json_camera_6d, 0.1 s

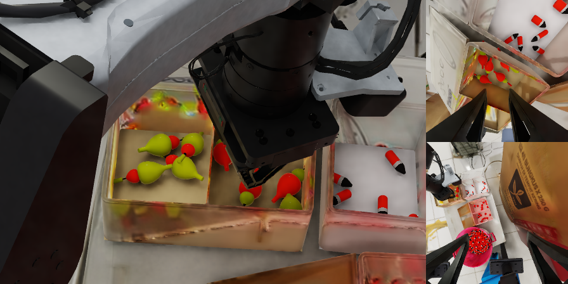R 229 67 458, 10 18 98, 95 27 -15, 98. L 24 7 790, -11 52 85, 38 81 -45, 37. Camera 703, 6 -58 -81
{"right": {"position": [0.229, 0.067, 0.458], "rotation": [0.295, -0.945, 0.142, 0.951, 0.274, -0.146], "gripper": 0.098}, "left": {"position": [0.024, 0.007, 0.790], "rotation": [0.917, -0.274, 0.289, 0.383, 0.808, -0.448], "gripper": 0.037}}

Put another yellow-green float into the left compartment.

{"right": {"position": [0.229, 0.067, 0.458], "rotation": [0.295, -0.945, 0.142, 0.950, 0.275, -0.146], "gripper": 0.098}, "left": {"position": [0.030, 0.004, 0.777], "rotation": [0.798, -0.486, 0.358, 0.602, 0.672, -0.431], "gripper": 0.029}}
